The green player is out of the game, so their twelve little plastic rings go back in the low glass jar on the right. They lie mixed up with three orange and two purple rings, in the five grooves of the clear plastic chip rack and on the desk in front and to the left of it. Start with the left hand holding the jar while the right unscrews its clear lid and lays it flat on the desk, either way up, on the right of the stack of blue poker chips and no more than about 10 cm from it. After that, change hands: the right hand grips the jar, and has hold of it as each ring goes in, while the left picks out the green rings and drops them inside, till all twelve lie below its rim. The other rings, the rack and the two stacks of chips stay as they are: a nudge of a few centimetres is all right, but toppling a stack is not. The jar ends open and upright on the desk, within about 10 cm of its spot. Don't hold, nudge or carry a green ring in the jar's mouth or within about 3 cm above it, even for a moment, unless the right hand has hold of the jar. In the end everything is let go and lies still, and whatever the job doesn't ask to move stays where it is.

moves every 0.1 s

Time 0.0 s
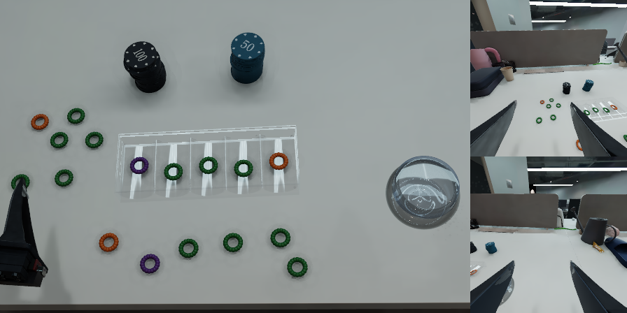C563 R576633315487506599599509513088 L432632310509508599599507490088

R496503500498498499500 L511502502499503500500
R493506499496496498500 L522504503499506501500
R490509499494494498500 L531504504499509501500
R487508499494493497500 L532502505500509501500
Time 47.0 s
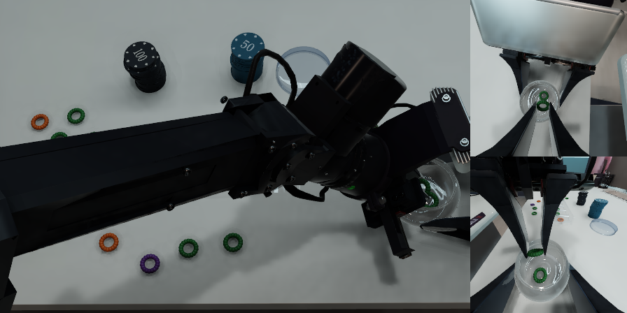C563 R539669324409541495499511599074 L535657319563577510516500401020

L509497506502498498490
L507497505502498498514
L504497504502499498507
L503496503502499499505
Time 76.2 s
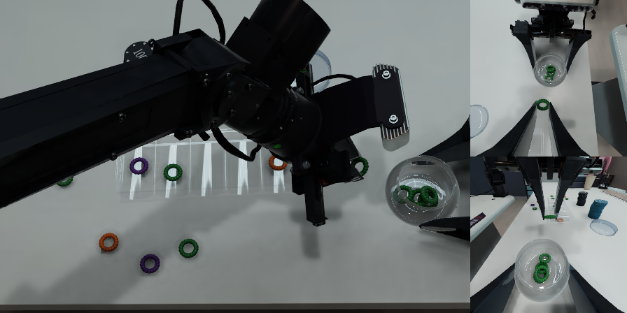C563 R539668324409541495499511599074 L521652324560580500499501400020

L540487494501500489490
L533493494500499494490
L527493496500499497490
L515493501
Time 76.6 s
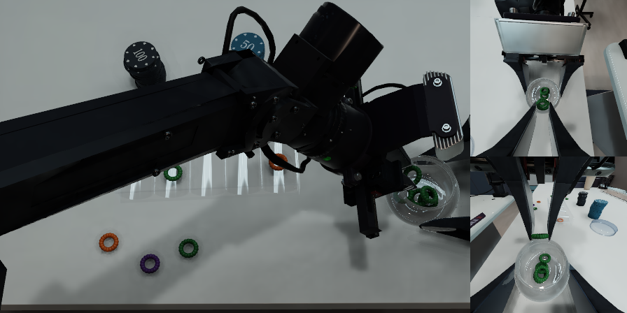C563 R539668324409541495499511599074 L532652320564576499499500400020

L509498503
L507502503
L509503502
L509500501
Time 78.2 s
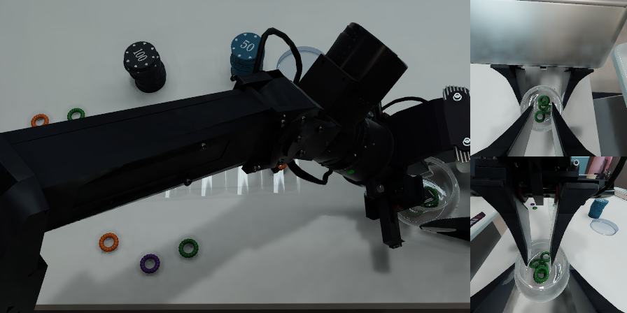C563 R539669324409541495499511599074 L537658320565576501500501400027

L501496500
L501496500
L501496501
L500497501
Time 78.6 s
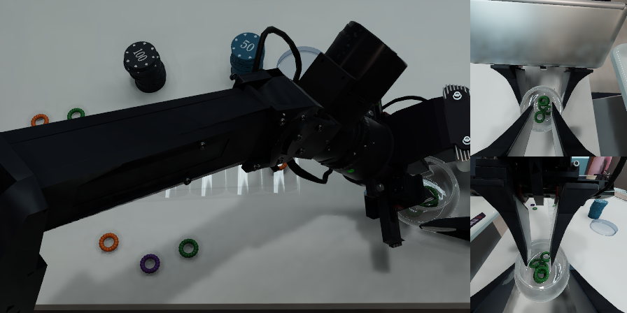C563 R539668324409541495499511599074 L537657320565576500500501400027

L500498500
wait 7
L492491499
L483483497
L472485496500499502500
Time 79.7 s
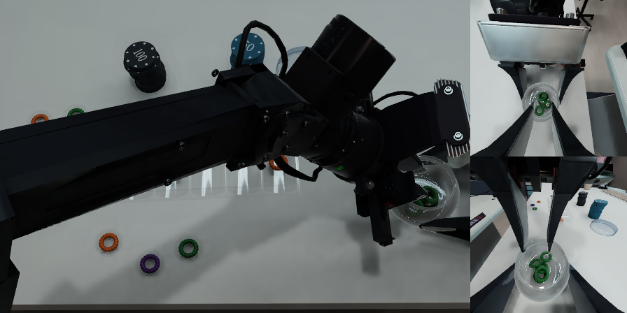C563 R539668324409541495499511599074 L533653319566575501500501400027

L466493495500499504500
L462504494499498509500
L462508494498497513500
L461510495499495516500
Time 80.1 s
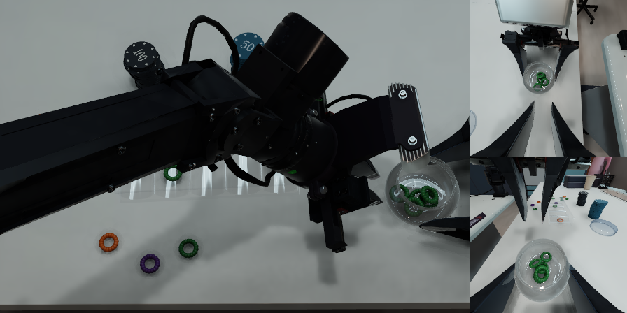C563 R539668324409541495499511599074 L521651317559581501503500400027

L459511495499495518500
L458511495498495520505
L458511495498495521505
L457510495498494521506
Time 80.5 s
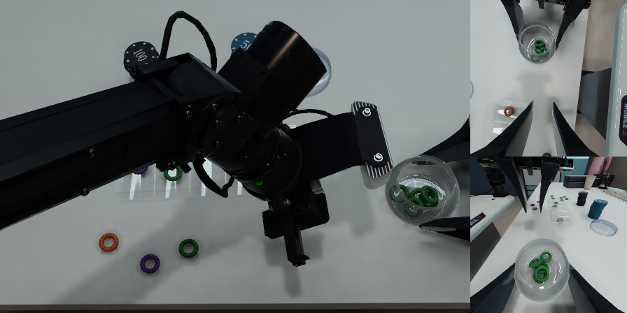C563 R539668324409541495499511599074 L508654314539592502508498400032

L458508496498494520500
L458508496498494520500
L457509494498494521500
L457508494498494520500
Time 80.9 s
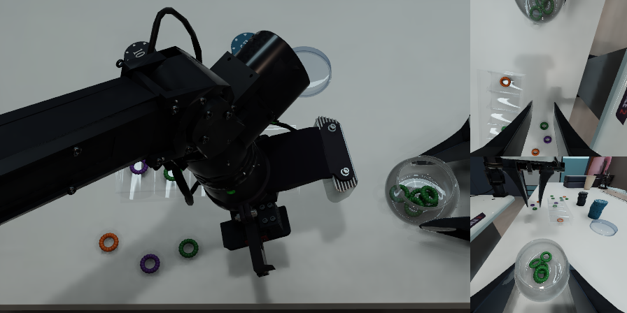C563 R539668324409541495499511599074 L495655312518598502515499401034

L457508494498494519500
L470506496498496513500
L473506496499497511500
L474506496499497510500
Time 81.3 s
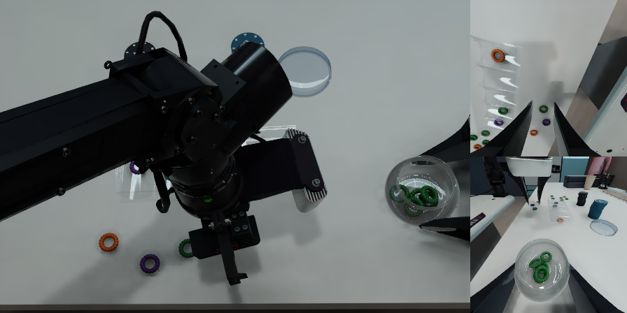C563 R539668324409541495499511599074 L486657311505600500519499402034

L471506496499497510500
L479504498499498508500
L484506498500499505500
L486508498500500504500
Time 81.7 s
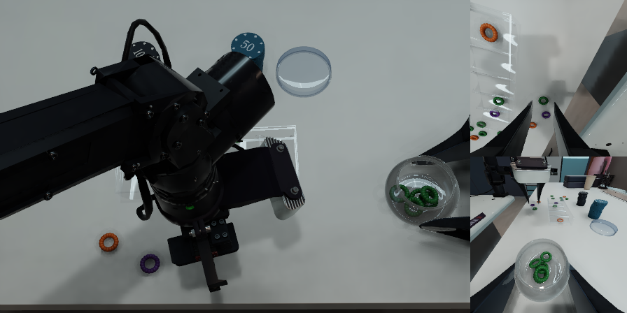C563 R539668324409541495499511599074 L480659310499600499521500402034

L487509499500500503500
L489508501
L490507500
L490507500
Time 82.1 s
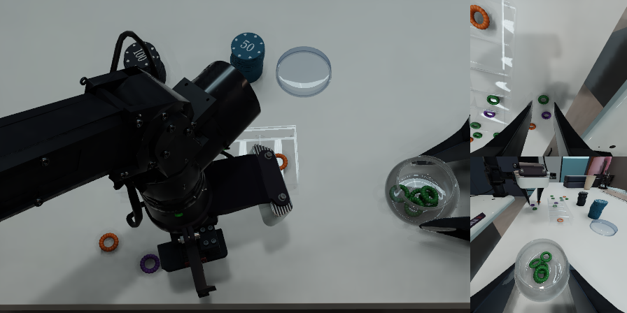C563 R539668324409541495499511599074 L478661309499600500521500402034

L490507499
L492506500
L494503500
L495502500
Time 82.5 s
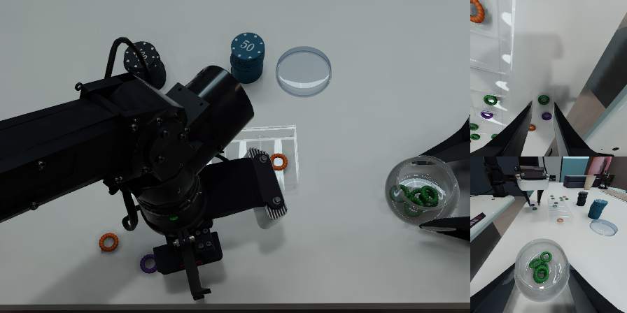C563 R539668324409541495499511599074 L477662309499600500521500402034

L494502500500500503500
L495502500500500503500
L495502500500500503500
L495501499
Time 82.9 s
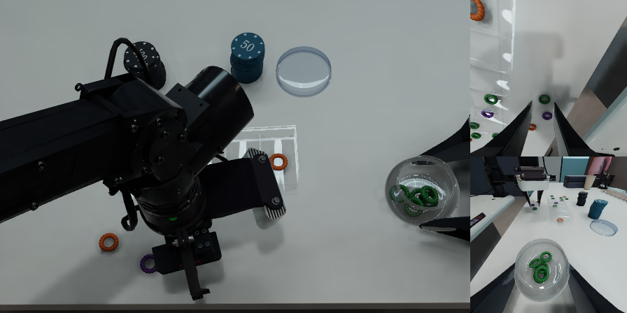C563 R539668324409541495499511599074 L476662309498600501521501402034

L496501499
L498501499
hold
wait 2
L500504500
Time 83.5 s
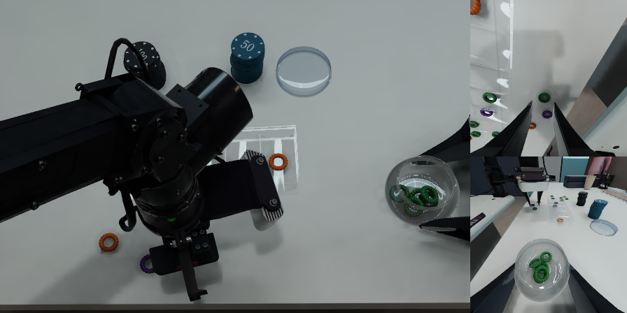C563 R539668324409541495499511599074 L476663309497600500521501402034

L500507499
L500508499
L501508500
L502507501
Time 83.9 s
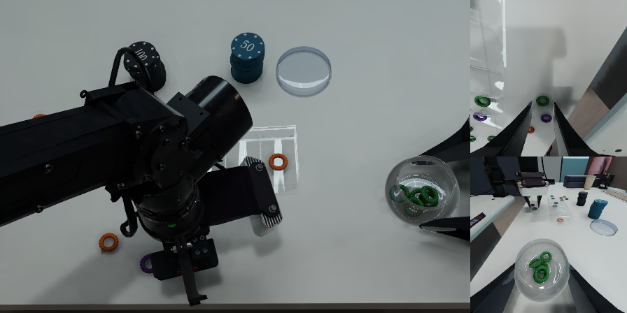C563 R539668324409541495499511599074 L475666309496600500521500402034

L501506501
L501504501
L501502501
L501501501
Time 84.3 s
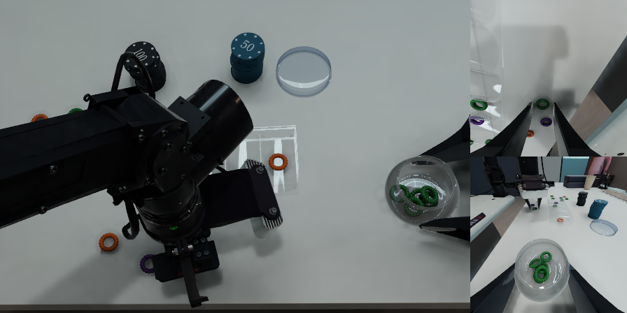C563 R539668324409541495499511599074 L475667309497600500521500402034

L501501501500500500466
L501501501500500500466
L501500501500500500480
L501500501500500500481
L501500501500500500481
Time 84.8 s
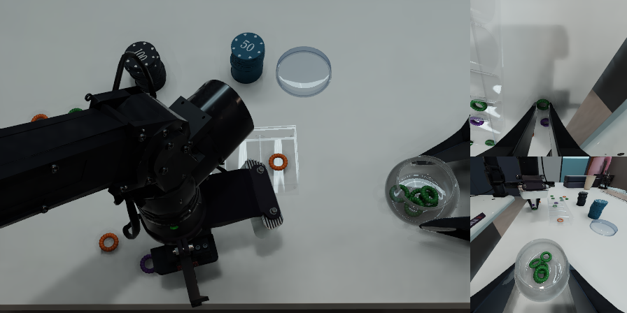C563 R539668324409541495499511599074 L475667309496600500521500402020

L500500500500500500481
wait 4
L503490501
L506480501
L513473502500500498490
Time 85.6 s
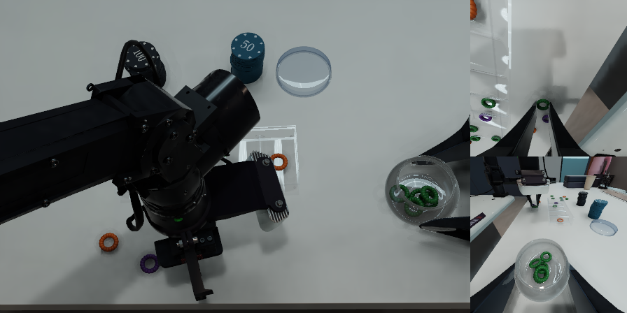C563 R539668324409541495499511599074 L477663310497600500520501402020

L518472501500500496490
L526477502501500491490
L532484502501500487490
L536489503502500484490
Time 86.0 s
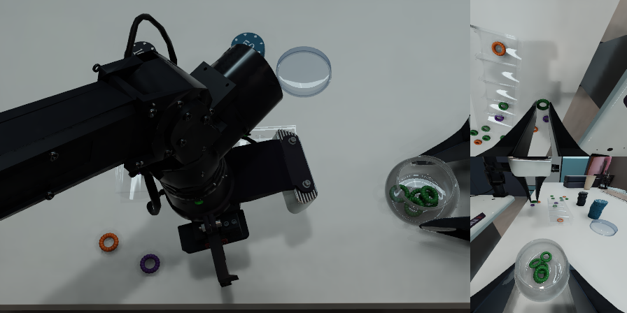C563 R539668324409541495499511599074 L486656311507600502520501402020

L539490505503500482490
L540490506504500481490
L540490507504501480490
L540490506503501479490
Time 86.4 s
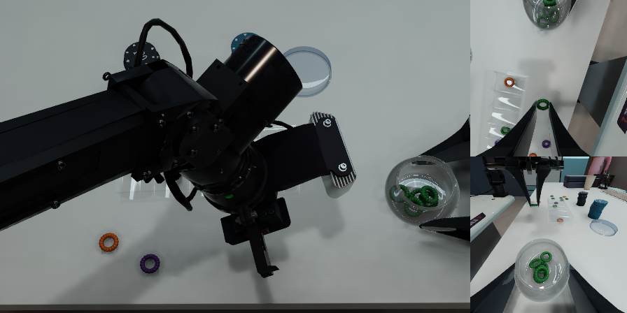C563 R539668324409541495499511599074 L497655313525597506519501402020

L541490506503501479490
L541489506504501479490
L542489506504501479490
L541490506503501481490
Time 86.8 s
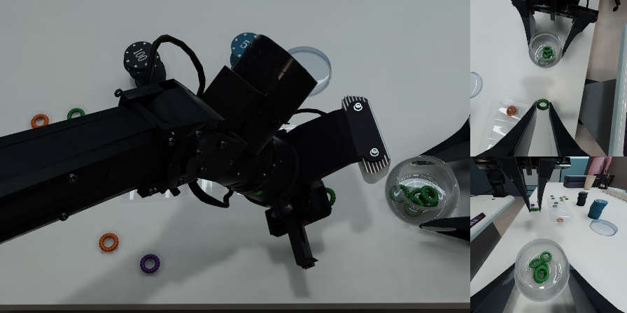C563 R539668324409541495499511599074 L512653316550586511518502402020

L541490506502501482490
L540490506502501486490
L540489506502501488490
L538491506501501492490
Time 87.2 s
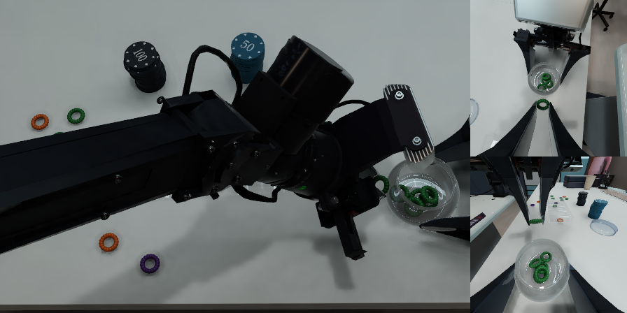C563 R539668324409541495499511599074 L525652318561578513517503402020

L533493505500500495490
L526495504
L518500503
L512505503
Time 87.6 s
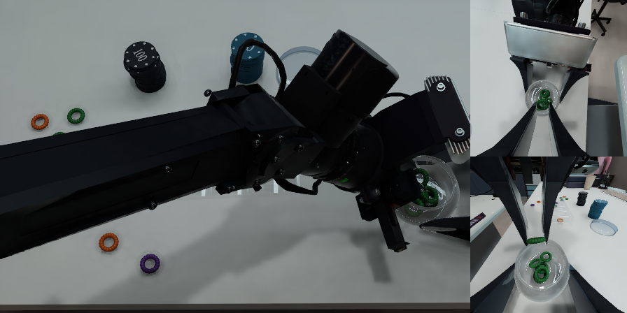C563 R539668324409541495499511599074 L533653319563577512517502401020

L509506502
L509502503
L509499503
L509500503
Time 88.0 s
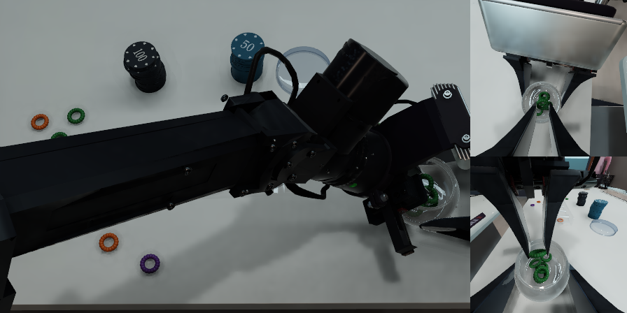C563 R539668324409541495499511599074 L535656319562577512517501401020

L508500503
L506500502501500498514
L504498502501500498507
L504497502501500498505
